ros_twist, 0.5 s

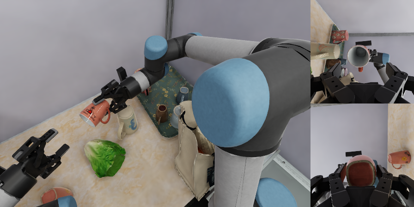R 537 -44 272, -8 100 -4, -9 -5 -99, 58. L 482 104 296, 41 -91 -9, 3 -8 100, 85. Camera 150 1 757, 48 -35 -81, -60 -80 0

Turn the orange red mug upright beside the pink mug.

right_twist: {linear: {x: -0.008, y: 0.037, z: 0.009}, angular: {x: 0.13, y: -0.03, z: 0.07}}
right_gripper: {position: 0.018}
left_twist: {linear: {x: 0.000, y: 0.001, z: 0.000}, angular: {x: 0.00, y: 0.00, z: 0.00}}
left_gripper: {position: 0.085}
